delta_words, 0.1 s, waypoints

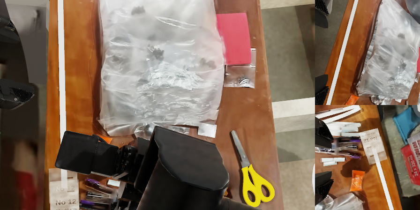R -56 876 111, -27 96 5, 22 1 98, 45. L -215 831 300, 49 86 16, 32 0 -95, 82. Camera 917, 0 96 27, 100 0 0

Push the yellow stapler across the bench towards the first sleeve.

R right 14 away 1 cw 2 close 1 L left 3 up 6 away 2 tipaway 0
